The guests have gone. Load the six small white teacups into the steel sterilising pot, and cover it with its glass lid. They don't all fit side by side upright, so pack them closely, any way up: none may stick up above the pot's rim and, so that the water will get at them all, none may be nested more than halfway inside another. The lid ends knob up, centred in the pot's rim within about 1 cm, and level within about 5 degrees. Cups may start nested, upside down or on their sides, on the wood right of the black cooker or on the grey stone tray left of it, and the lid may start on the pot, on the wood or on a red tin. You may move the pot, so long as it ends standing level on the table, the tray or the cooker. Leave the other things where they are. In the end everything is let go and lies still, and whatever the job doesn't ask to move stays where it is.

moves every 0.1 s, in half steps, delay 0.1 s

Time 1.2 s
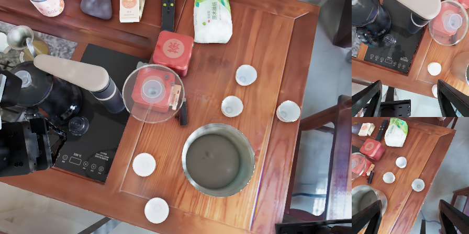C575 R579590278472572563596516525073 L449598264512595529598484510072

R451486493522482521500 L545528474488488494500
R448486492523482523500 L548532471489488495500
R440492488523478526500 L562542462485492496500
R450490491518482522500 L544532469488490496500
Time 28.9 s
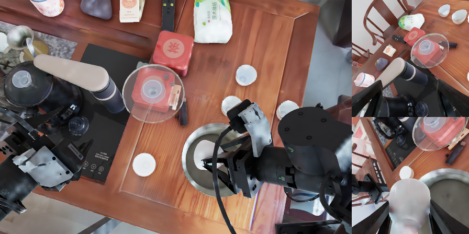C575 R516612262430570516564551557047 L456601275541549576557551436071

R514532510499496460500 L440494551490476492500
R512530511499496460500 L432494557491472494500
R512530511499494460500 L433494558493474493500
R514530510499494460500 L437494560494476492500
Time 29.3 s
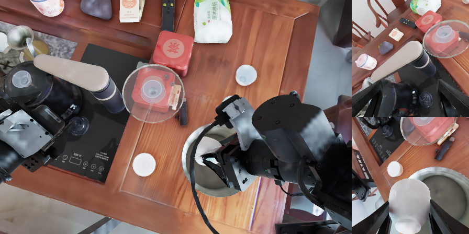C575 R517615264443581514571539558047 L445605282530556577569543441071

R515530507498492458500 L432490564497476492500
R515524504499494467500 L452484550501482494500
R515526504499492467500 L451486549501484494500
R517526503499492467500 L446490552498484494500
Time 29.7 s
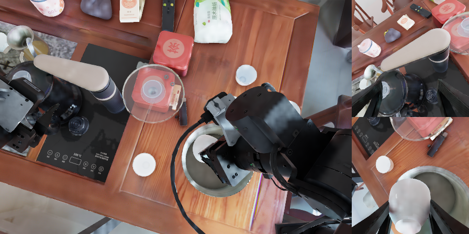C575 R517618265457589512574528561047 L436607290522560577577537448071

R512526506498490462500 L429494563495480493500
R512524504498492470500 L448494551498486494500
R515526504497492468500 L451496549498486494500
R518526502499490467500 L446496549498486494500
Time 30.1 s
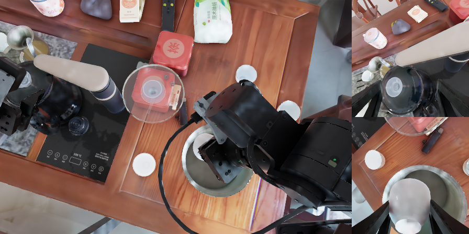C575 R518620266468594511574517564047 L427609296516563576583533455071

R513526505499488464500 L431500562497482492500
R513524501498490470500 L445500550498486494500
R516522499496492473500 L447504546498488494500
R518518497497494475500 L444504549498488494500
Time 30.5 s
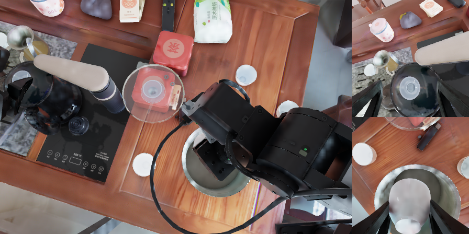C575 R518622267479597510573508568047 L418612303512566574588528461071

R514518500497494475500 L429508559495484493500
R512518499498494480500 L445508548497488495500
R513516498496496483500 L447512546495488493500
R513514498496498488500 L443514547495488493500
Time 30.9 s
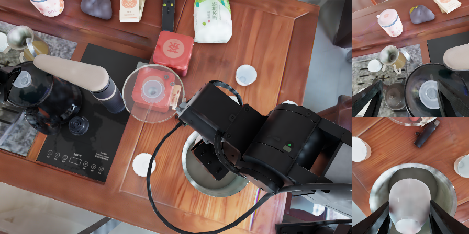C575 R518623267486598510571503570047 L409615309508568572591524467071

R511512498498500489500 L429518556494486492500
R509512499498500489500 L444520541494488492500
R509512499496500491500 L448524538492490491500
R506510498497500492500 L445526540492490491500
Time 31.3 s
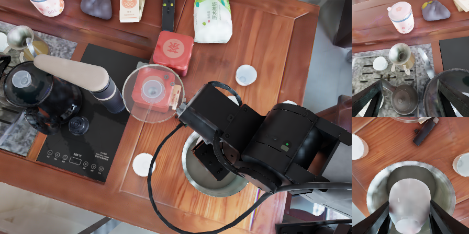C575 R519624267488599510571502571047 L400618316506570571594520473071

R504506499 L432530549490486490500
L448532534490490490500
L450538530488490489500
L450540532488490489500
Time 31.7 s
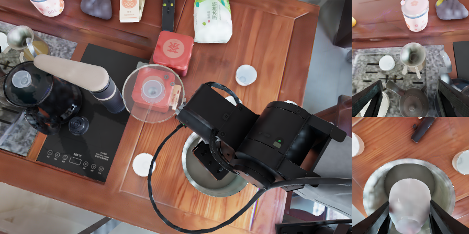C575 R520625267491599509571500571047 L391622323504572569596516478071

L437544543488488489500
L450542530489490491500
L452548526488490489500
L453550530486490487500
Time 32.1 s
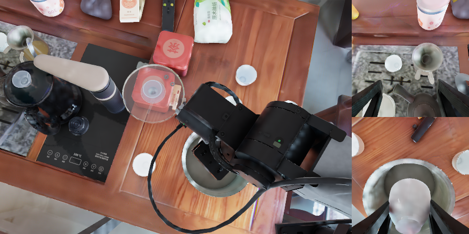C575 R520625267491599509571500571047 L383627329502574567598512483071

L442554543486490487500
L454550529488492489500
L460558520486492487500
L468556517485494486500
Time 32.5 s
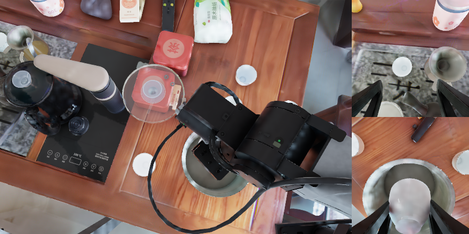C575 R520625267491599509571500571047 L375632336502576565599508487071

L467554526488494489500
L470556520488494489500
L480554509486496487500
L486548505488496489500
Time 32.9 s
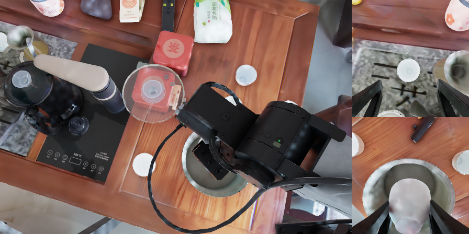C575 R520625267491599509571500571047 L370638341502578562599505490071

L491542504489498491500
L496540501490498492500
L494540502490498492500
L496542501490498492500
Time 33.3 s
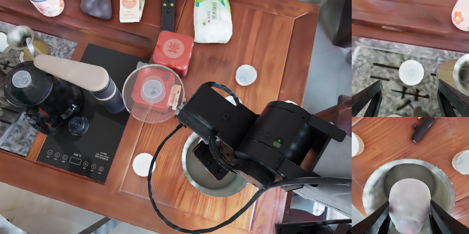C575 R520625267491599509571500571047 L368640343503579561600503491071

L497542502493500493500
L498542501493500493500
L499536498493500493500
L499528498494500495500
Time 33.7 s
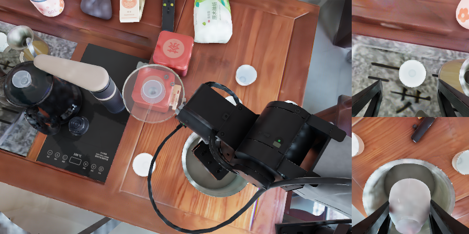C575 R520625267491599509571500571047 L368643344504580560600501492071

L502524496494500495500
L502522496494500495500
L502522496494502495500
L502522496495502496500
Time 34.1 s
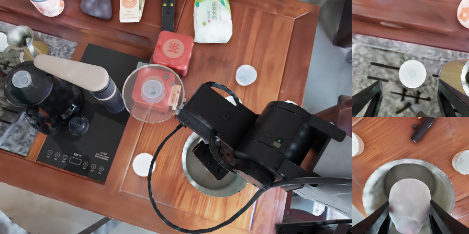C575 R520625267491599509571500571047 L368644344504580559600501492071

L503524493495502496500
L503520493495502496500
L502514496
L501508497
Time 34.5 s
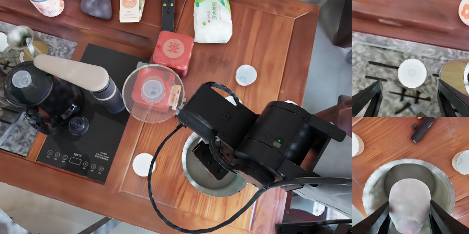C575 R520625267491599509571500571047 L368646344505582557600499492071

hold
L499488503
L498486504
L501488504
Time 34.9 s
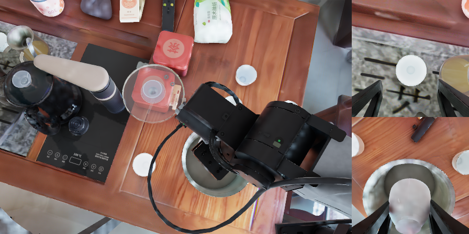C575 R520625267491599509571500571047 L368648343506583556600498492071

L501488504
L499488506
L498488504
L498490504
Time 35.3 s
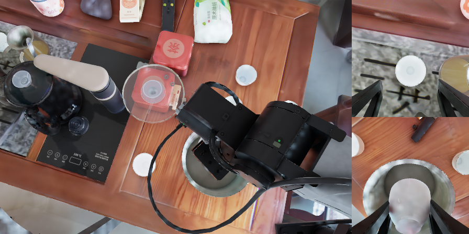C575 R520625267491599509571500571047 L368648343506582556600498492071

L498494501
L498494501
L498496501
L498496501
L498496501
L500496500
L500496500
R501516497503500505500 L501508504
R501534494507500507500 L503522508497498499500
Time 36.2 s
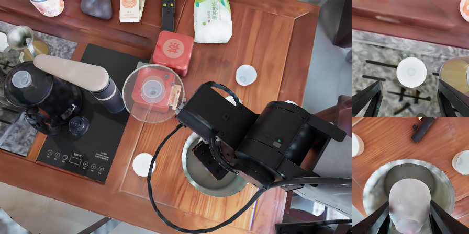C575 R520625267491599509571500571047 L368647344506582557600499492071

R501562494507500507500 L505536511
R498564497507500507500 L507548514493498500500
R492540506510502510500 L506552513493496500500
R488530511510502510500 L504562509490496500500
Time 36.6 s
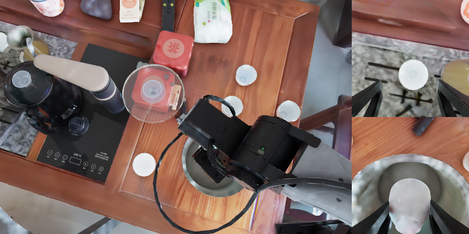C575 R521635266491599509570500571047 L367647345505581558600500492071

R490528510507502507500 L509564506489496498500
R495532506506502505500 L511560509489496498500
R499534503 L513556508489496498500
R503532501 L512550506492496498500
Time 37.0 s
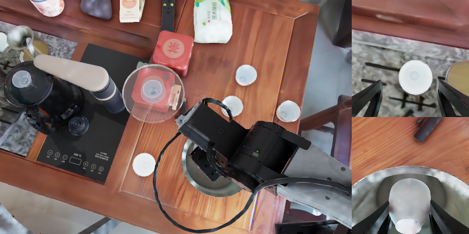C575 R519640267487598512570501571047 L367651346505582557600500492071

R504530502 L512548504492496498500
R503528501 L509550503490496500500
R504530499 L511556502489496498500
R507530500 L512560504488496496500
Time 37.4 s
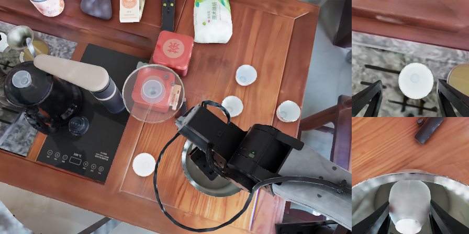C575 R518642267485598513570501572047 L367652347504582558600500492071

R507532500 L514560503488496496500
R508526497 L513550501489496498500
R509520499 L514544495489496498500
R511514498 L512540496489496498500
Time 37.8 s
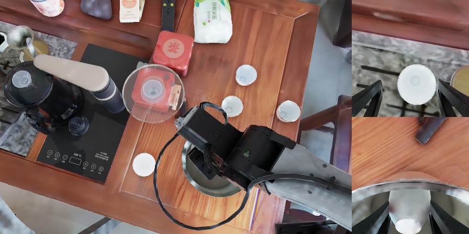C575 R518645268485598513570501572047 L367655348504582557600500493071

R509512496 L512542496489496498500
R511512495 L512540496491496497500
R512512496 L514540495491496497500
R511510495 L512538496491498497500
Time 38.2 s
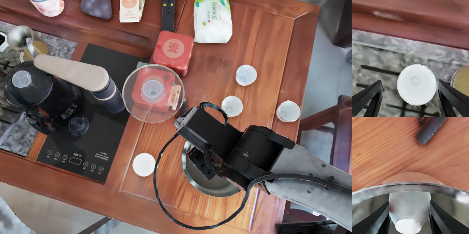C575 R518646268485598513570501571047 L367655348503582556600500493071

R506504498 L508530494492498498500
R504502499 L504522495493498497500
L499506496
L497492499
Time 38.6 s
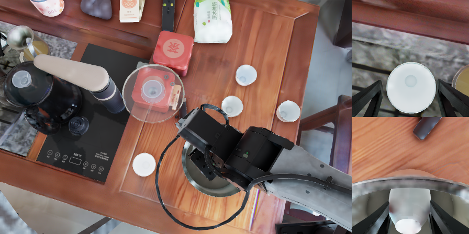C575 R519647267487598513570500571047 L369661347504585553600499494071

L496488501
L497490502
L497494499
L499496498
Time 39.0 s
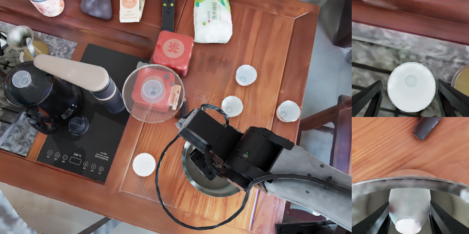C575 R519647267487598513570500571047 L369660347504585553600499495071

hold
hold
R502488499500500500514 L500498500501502502494
R502476499500500500509 L500498500501502502494
R502456496500500500505 L500498500500502500487
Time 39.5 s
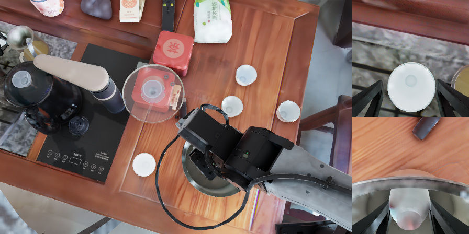C575 R519647267487598513571500571054 L369660347504585553600499495068

R502436496 L500498500500500500487
R501408497502500506500 L503498501502500499487
R499392496501500509500 L501496502503502501487
R502406492499502523500 L500498500501502502494
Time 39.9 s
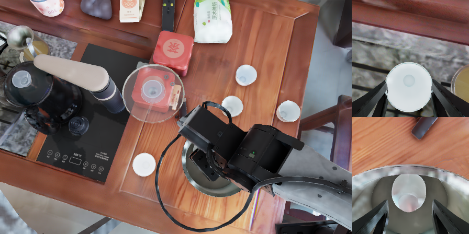C575 R520640267487598513571500571056 L369660348504585553600499495055

R504428488496504537500 L502496499500500500494
R505446482493506546500 L501486494500500500494
R499456484493504553500 L500478490500500500504
R484452487497502558500 L499458484
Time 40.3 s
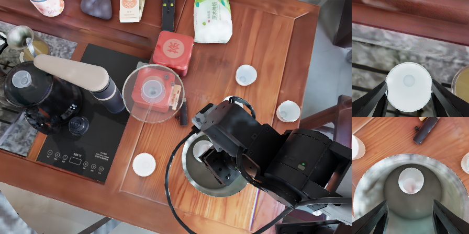C575 R522631265474596514572510568056 L369660348504585553600499494055

R475450488500498563500 L498438480
R472446490504496563500 L493412473502496499500
R473444492506494561500 L490386471506490501500
R471446496506492551500 L487384475508488502500
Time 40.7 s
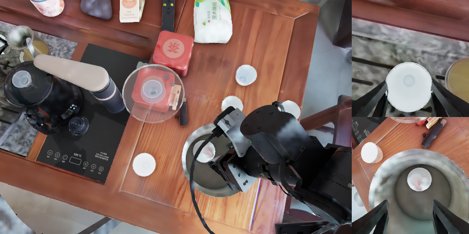C575 R523627263452587514569528566056 L370657344505586551600497495055

R471448496509490548500 L495382472512480499500
R473448497509490545500 L506390467512472496500
R478450493509490545500 L514396461511466495500
R479452498509490538500 L502408482514472500500
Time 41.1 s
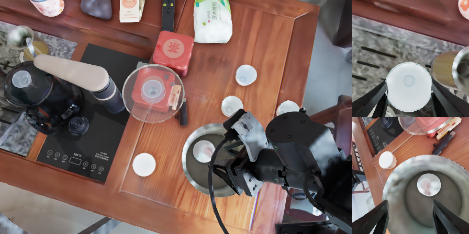C575 R522624261437576515562538568056 L372644337504586551600494502055

R479450498510488539500 L506404488518472502500
R479450495511488541500 L516410481520470501500
R484448491512488543500 L533412467518468497500
R484448494512488535500 L526416485519474499500
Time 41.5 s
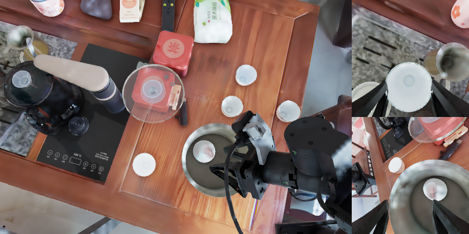C575 R522621260426566516555545570056 L375636330499585553598491516055

R482444495515486536500 L527408493523476501500
R482446495516484537500 L533416487524474500500
R486448490517484539500 L544424469521472495500
R487448492517486535500 L534428482519476499500
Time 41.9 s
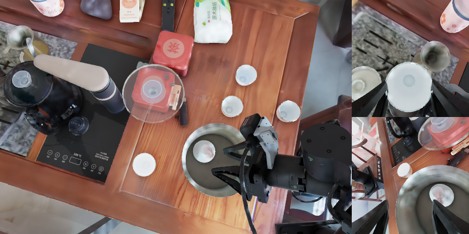C575 R521618259418555516547549573056 L383628325496583556596488526055

R487442492519484535500 L533422487523476498500
R487440492522482536500 L536426485525476497500
R490442490523480537500 L549434469523474494500
R490446490519482531500 L536436482519478496500
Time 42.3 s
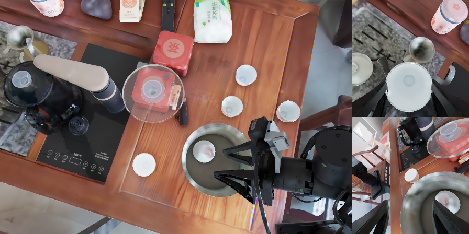C575 R521615258411544515538550578056 L391622319493580560592483534055

R491444487522482531500 L536432485524480496500
R491442487524480532500 L539436483525478495500
R494442485527478535500 L553444468523478491500
R495446489522482528500 L542444480523482494500
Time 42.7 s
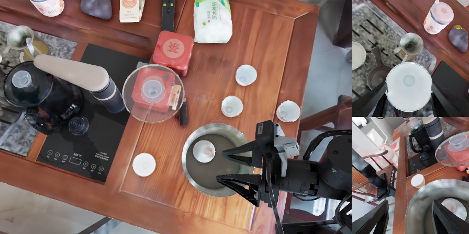C575 R521612257406532513528549583056 L400617313492577563589477540055

R495444486527480528500 L540440484524482493500
R496442483529478528500 L542444480525480490500
R499444481530476530500 L556450469524480489500
R499450484527480525500 L542450480522484490500
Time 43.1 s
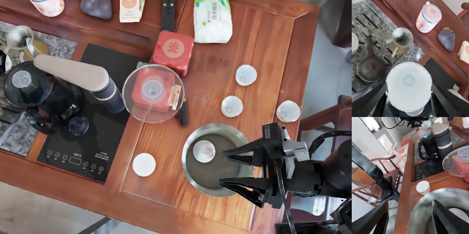C575 R521608255403522509518545588056 L410613307492573568585469543055

R497450482529478524500 L541448482524484489500
R499452481529478524500 L541452479525484487500
R502454482530476523500 L558458467523484484500
R501460484525480519500 L546456478523488487500
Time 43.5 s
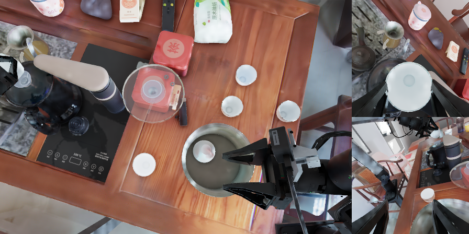C575 R521605254401512504508537592056 L419610302494569572580461545055

R501460484524480517500 L542452480524488486500
R500464483523482516500 L546460478523488484500
R503468483522482514500 L562464470522490480500
R503472486520486511500 L547460480520492484500
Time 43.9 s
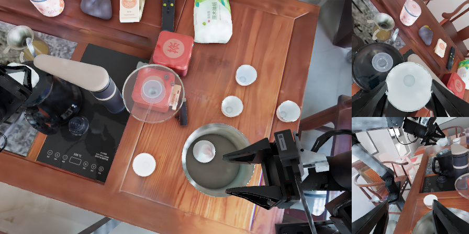C575 R521601252400505498499530595056 L430607296498565576576452543055

R503476491515490507500 L542458480522490482500
R502482492511492505500 L547464477521492478500
R501484494508494504500 L564468466522496475500
R502484496508494504500 L546466478520494479500
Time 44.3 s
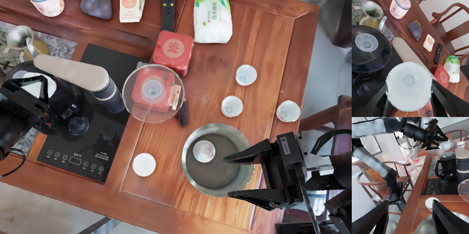C575 R521600251400503495496527596056 L440605290504560580572442539055

R502484496508494504500 L544462479520494476500
R501488497507496503500 L548466479519496475500
R500490500507498503500 L564470470518500470500
R500492500 L545468481517498476500
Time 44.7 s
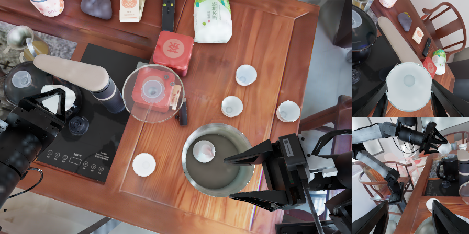C575 R522599250400502493493525597056 L450603284513555582566433534055

R499492503 L544466482516498474500
R499494503 L550468480516500470500
R499496503 L561470472514504468500
R499496503 L569468469514506464500
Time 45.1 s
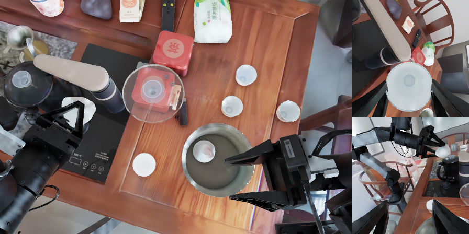C575 R522599250400502492493524597056 L460603278524551583559425529055

R499496503 L567468471514506461500
L561470475511504463500
L561470475509506460500
L563466476508506458500
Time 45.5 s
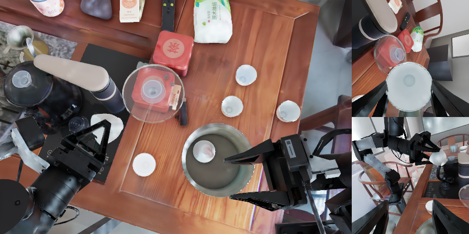C575 R522598250400501492493523597056 L473603270539545580550416523055

L557468480507504461500
L562468477506506459500
L563466476504506456500
L558466479503504459500
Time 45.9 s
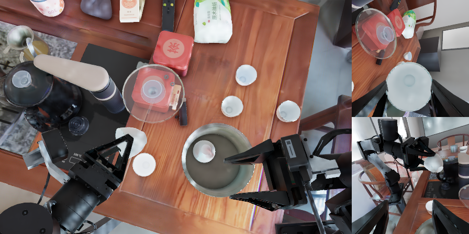C575 R522598250400501492493522597056 L484604264552540575539410521055

L560464478501504456500
L565464477500506454500
L560466481499504457500
L556466483499504460500
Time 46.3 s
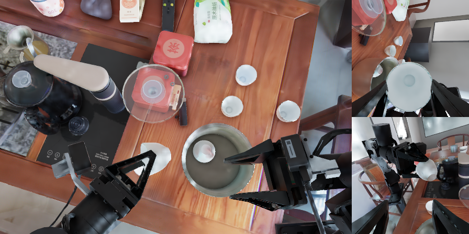C575 R522598250400501492493522597056 L494603257564533569526406521055

L550464488497500461500
L544464489497500463500
L539464493498498465500
L528464498500498471500
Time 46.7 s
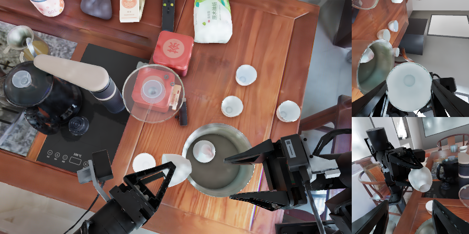C575 R522598250400501492493523597056 L502604253571529564516405525055

L523466498499498474500
L519464499500496476500
L520468498501498477500
L520472498501498480500
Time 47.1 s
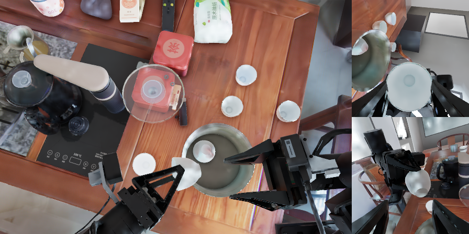C575 R522598250400501492493523597056 L506604251574526562510404528055

L517474500501496480500
L519472499501496480500
L513472501502496482500
L508470504501496484500
